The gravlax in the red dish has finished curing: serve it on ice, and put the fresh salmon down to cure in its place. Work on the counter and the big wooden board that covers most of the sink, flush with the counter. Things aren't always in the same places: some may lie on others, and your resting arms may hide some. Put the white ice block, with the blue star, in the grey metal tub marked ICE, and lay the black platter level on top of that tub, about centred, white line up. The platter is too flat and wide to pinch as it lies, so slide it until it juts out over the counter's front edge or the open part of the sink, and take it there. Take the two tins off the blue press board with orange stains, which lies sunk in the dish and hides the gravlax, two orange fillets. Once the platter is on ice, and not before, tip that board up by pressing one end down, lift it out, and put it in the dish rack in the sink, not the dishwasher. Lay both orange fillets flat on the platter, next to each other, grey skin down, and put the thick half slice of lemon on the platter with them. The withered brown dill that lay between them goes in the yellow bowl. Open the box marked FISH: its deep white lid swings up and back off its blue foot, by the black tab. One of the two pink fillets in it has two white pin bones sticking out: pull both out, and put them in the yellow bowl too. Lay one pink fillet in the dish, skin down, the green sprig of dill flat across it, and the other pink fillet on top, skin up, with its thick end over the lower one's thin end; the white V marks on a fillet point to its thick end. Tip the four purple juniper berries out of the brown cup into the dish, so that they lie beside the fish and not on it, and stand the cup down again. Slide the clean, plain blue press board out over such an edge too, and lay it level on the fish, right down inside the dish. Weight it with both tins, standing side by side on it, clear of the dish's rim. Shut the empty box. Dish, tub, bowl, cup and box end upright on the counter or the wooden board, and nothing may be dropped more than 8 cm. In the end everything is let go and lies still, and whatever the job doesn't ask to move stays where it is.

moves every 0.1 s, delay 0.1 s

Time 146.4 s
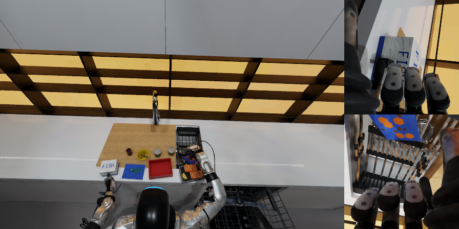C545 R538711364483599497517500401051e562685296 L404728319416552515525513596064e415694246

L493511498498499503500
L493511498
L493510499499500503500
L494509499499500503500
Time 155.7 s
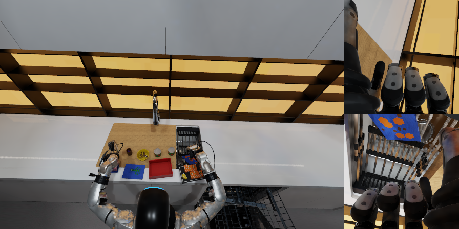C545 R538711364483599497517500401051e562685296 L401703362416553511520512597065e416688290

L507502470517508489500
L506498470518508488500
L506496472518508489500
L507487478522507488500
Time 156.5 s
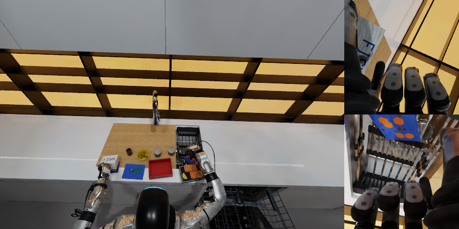C545 R538711364483599497517500401051e562685296 L398713335433565536528477593065e412692254

L500510483508505498500
L500512485505504498500
L500509490503502499500
L499510495
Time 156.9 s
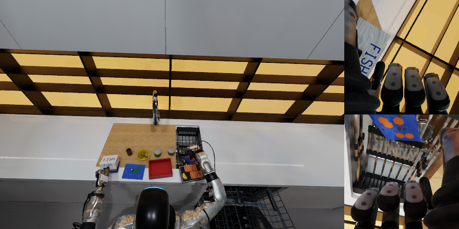C545 R538711364483599497517500401051e562685296 L398716330437563547532466588065e416697246

L500512499
L499513500
L499513499
L499513498
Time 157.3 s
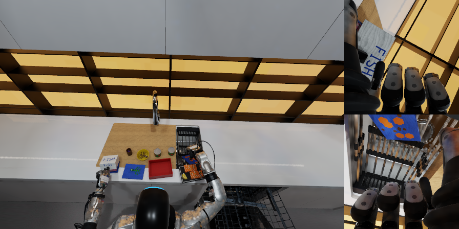C545 R538711364483599497517500401051e562685296 L398718330438562548532465588065e416699246

L499512498
L499512499
L499509498
L499506497
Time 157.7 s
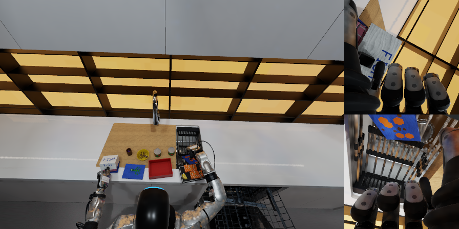C545 R538711364483599497517500401051e562685296 L398721331438562548532465588065e417701247

L500504497
L500503497
L500503497
L499503496
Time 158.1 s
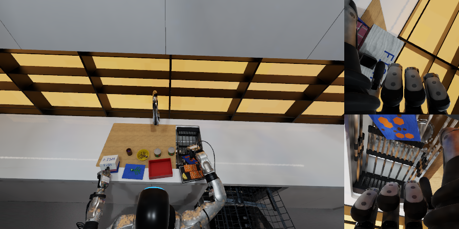C545 R538711364483599497517500401051e562685296 L398722331438562547532465588065e417701247

L500503496
L499503497
L500503497
L500503497
L500503497
L500503497
L500503496
L500502496
L499502497
L500502497
L500502497
L500502497
L500502497
L500502497
L500501498
hold
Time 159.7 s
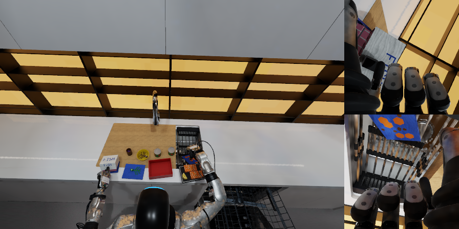C545 R538711364483599497517500401051e562685296 L398723330437562547532466588065e417701247

hold
hold
L499504504
L498508508
L498512510
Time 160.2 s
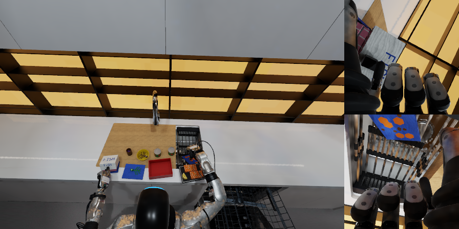C545 R538711364483599497517500401051e562685296 L398723331438562547532465588065e417702248

L498514509
L499513504497501500500
L500511500496501500500
L500503503497501500500
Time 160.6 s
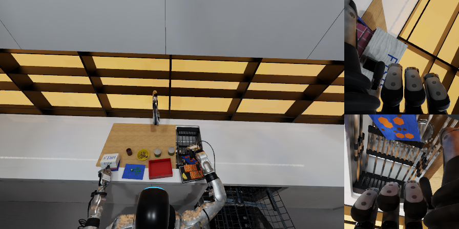C545 R538711364483599497517500401051e562685296 L397725334438561548532464588065e416704251

L499495509
L499491514
L498489516
L497489519
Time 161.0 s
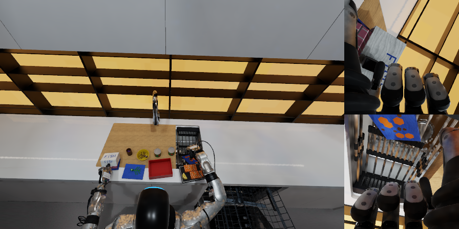C545 R538711364483599497517500401051e562685296 L397722338437561548533465587065e415703254

L496491521
L496496523497499499500
L496500523496499499500
L496505521495499499500
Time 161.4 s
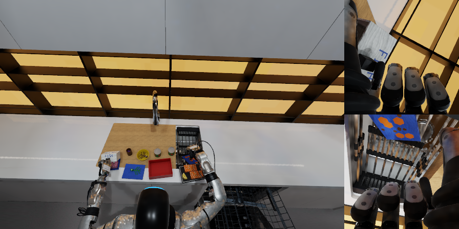C545 R538711364483599497517500401052e562685296 L396715347437560550533463586065e413702262

L496509518495500499500
L496511516489500498500
L496511516483499498500
L497514508485499497500
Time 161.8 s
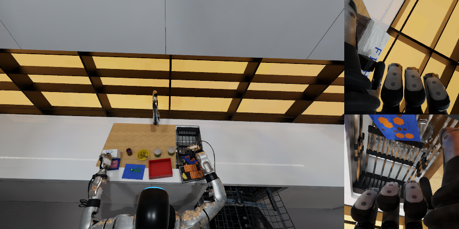C545 R538711364483599497517500401052e562685296 L395713355438561549534465587065e413701269

L498516500490499498500
L501506483493500498500
L503495471493500499500
L502496477494499498500
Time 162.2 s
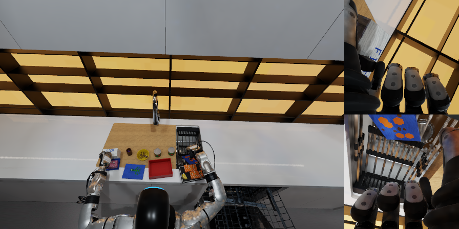C545 R538711364483599497517500401052e562685296 L395713354438565544534472590065e412698271

L504495492
L502491502503500498500
L500494501
L499497501
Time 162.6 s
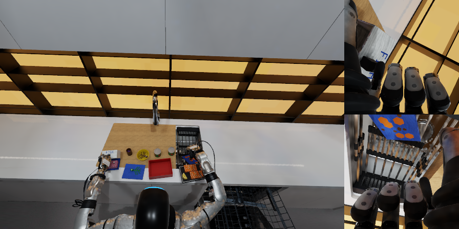C545 R538711364483599497517500401052e562685296 L395712350439568541533475591065e411695267

L499497501
L499497501e499495501
L499497501e499495501
hold
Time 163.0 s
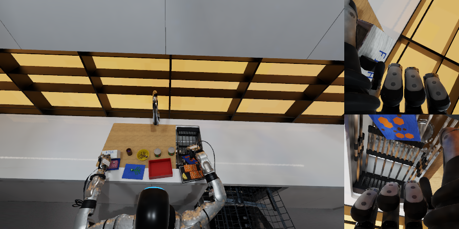C545 R538711364483599497517500401052e562685296 L395712350438567541533475591065e411694267

hold
L499498501
hold
L499498500
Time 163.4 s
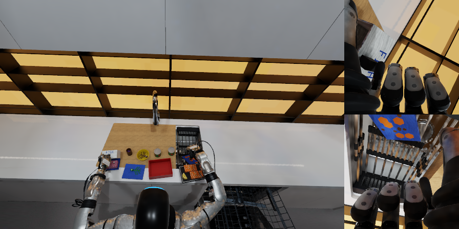C545 R538711364483599497517500401052e562685296 L395712350439568541532474591065e411694267

L499498500
L499498500
L499498501
L499497501
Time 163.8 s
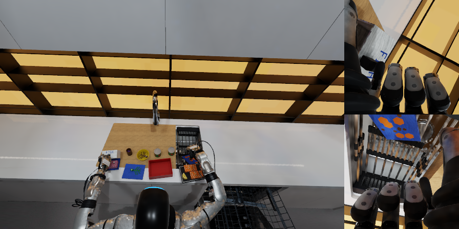C545 R538711364483599497517500401052e562685296 L395712350439568541532475591065e411694267

L499498501
L499498500
L499498500
L499498500
L499498501
L499498501
L499498501
hold
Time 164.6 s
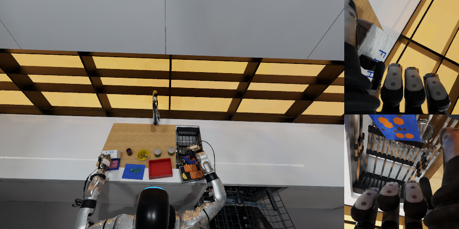C545 R538711364483599497517500401052e562685296 L395712350439568541532474591065e411694266

hold
L500496491504501501500
L501494484507501502500
L503489483510502502500
L503483491510502503500
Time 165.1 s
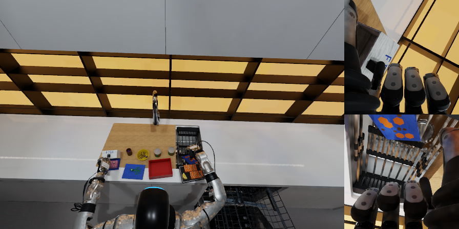C545 R538711364483599497517500401052e562685296 L395713346439567542532472590065e411694262

L502492497506501502500
L501500500503500501500
L500506501
L499510501
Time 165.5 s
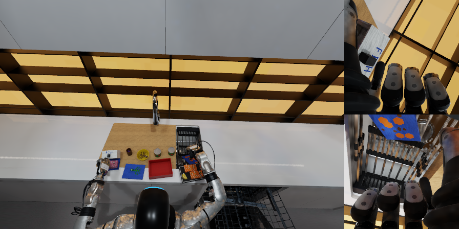C545 R538711364483599497517500401052e562685296 L396711344439563548534466588065e411696259

L498510501
L498511500
L499509500
L499506499
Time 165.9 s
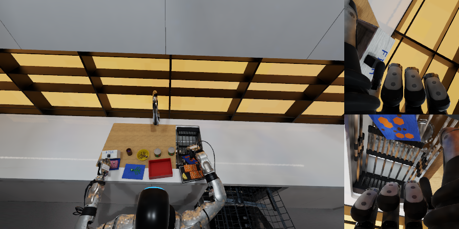C545 R538711364483599497517500401052e562685296 L396713345439563548534466588065e412697260

L499503499
L499502499
L499502499
L499502499
L499502499
L499502499
L499502499
L499502499
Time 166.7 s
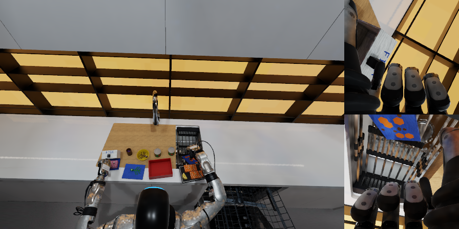C545 R538711364483599497517500401052e562685296 L396714345439563548534466588065e412698260

hold
hold
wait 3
L498505504
L495510507
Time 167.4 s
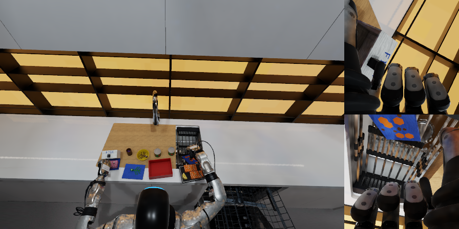C545 R538711364483599497517500401052e562685296 L396715345439563548534466588065e412698260

L495513508
L497515506
L500510503
L500504501
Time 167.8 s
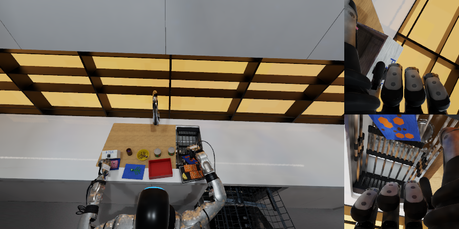C545 R538711364483599497517500401052e562685296 L395719347439563548533466588065e413701263

L500497507
L499494514
L499494519
L498496520
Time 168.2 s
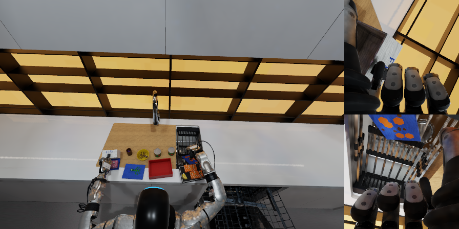C545 R538711364483599497517500401052e562685296 L395718352439562549534465587065e413701267

L498498520
L497500520
L497501519493501500500
L498501518487501500500
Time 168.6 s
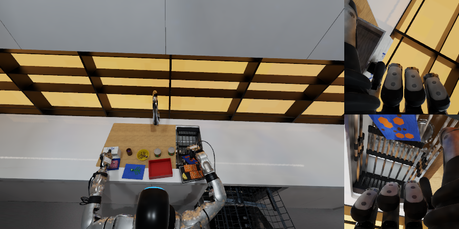C545 R538711364483599497517500401052e562685296 L394716358439563548534465588065e413701273

L499502511489501500500
L499505503493500499500
L501494486497500499500
L504481475
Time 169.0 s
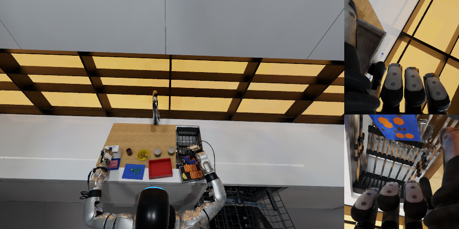C545 R538711364483599497517500401052e562685296 L393716361439567542534475591065e413699278

L508478483
L509480498504502497500
L504486504504500498500
L501492502
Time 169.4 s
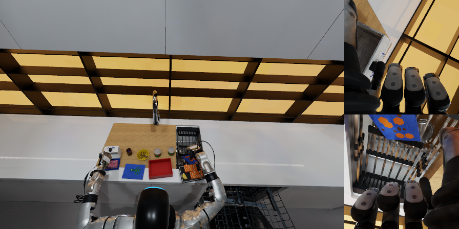C545 R538711364483599497517500401052e562685296 L394713355439568541535476591065e411695272

L501493502
L502493502
L502493502
L502493502
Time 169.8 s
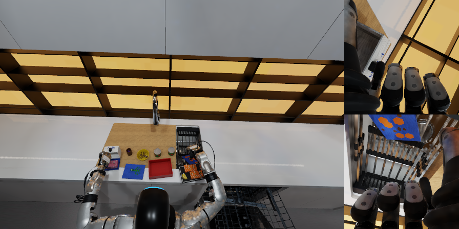C545 R538711364483599497517500401052e562685296 L394713355439568541534476591065e411695272

L501494502
L501494502
L501495501
L501496501
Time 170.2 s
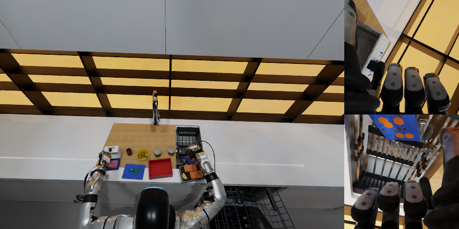C545 R538711364483599497517500401052e562685296 L394712356439568541534476591065e411695273

L501496501
L500497501
L500497501
L500497501
L500497501
L500497501
L500498500
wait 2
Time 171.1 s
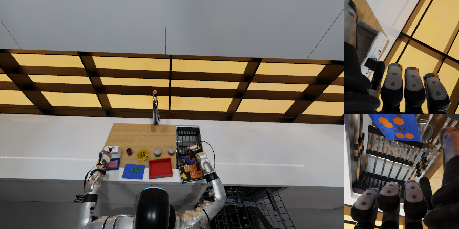C545 R538711364483599497517500401052e562685296 L394711356439568542534475591065e411695273

L500501500499498493500
L501504499497496485500
L501506499496494480494
L502509498495494478494
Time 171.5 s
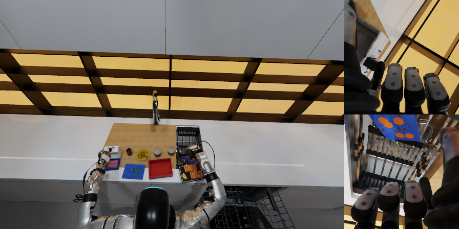C545 R538711364483599497517500401052e562685296 L394711356445574539529473592065e411695274

L503509498495494478493
L503509498495494478495
L503509498495494478493
L503509498495494478495
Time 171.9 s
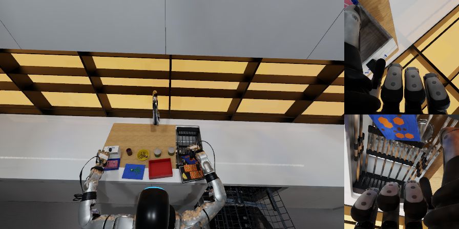C545 R538711364483599497517500401052e562685296 L395713356463588531514472595056e412695276

L503509498495494478493
L504509499495494478495
L504509499495494478493
L504510498495494479495
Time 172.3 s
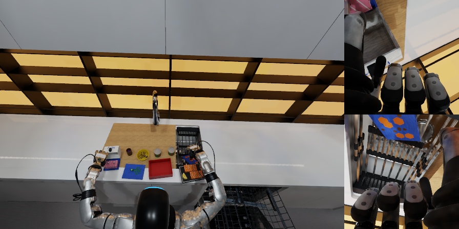C545 R538711364483599497517500401052e562685296 L395715355485596524499475597047e413696279

L504511498495494479493
L505510498495495478495
L505508499496495478493
L505509499495495478495
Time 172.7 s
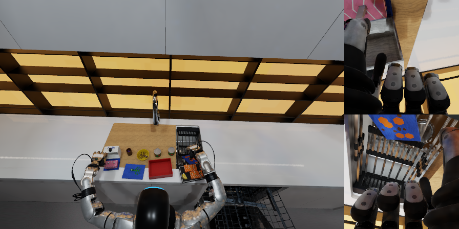C545 R538711364483599497517500401052e562685296 L395718355508598519485482597038e414696282

L505509499495495479493
L505510499495495479495
L505513499496497485500
L506513500497499492500
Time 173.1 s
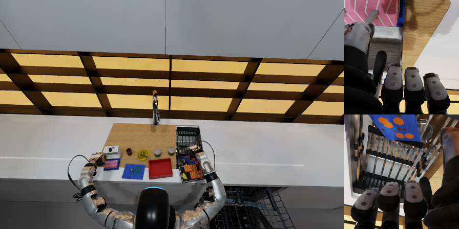C545 R538711364483599497517500401052e562685296 L395720355532593517472492596030e415696286

L506512500498501497500
L507510501
L506511501499501498500
L506511502
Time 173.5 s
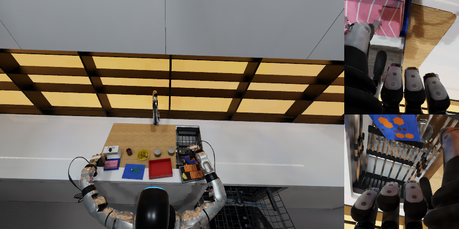C545 R538711364483599497517500401052e562685296 L396724354535592515471495596030e416697287

L505507502
L505504501
L504503501
L505502501
